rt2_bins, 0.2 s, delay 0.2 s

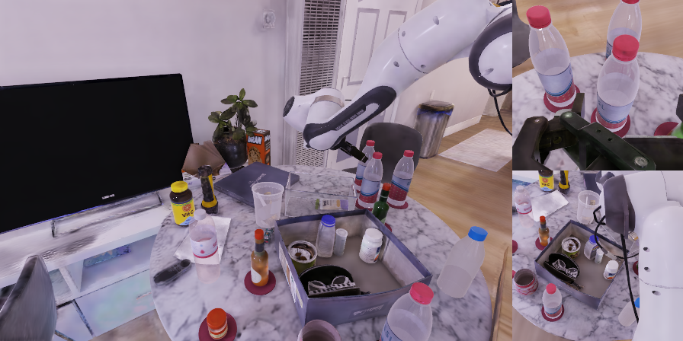R 600 -227 231, -42 -70 -57, -86 51 1, 88. Camera 280 617 600, 63 -63 -46, -71 -70 -2

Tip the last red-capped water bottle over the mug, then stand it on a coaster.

1 128 128 128 128 128 128 0
